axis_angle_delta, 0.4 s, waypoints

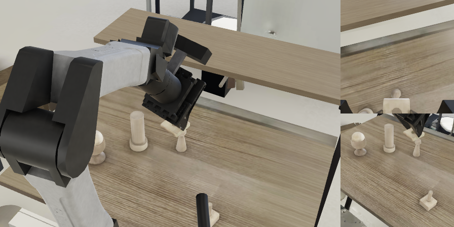R 337 23 105, 62 -12 -77, -24 -97 -4, 42. Camera -266 -279 696, 68 35 -65, 46 -89 0

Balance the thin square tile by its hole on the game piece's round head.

position: -0.3 0.2 -1.0; rotation: -0.47 0.58 0.67 1.5; gripper: 0.0
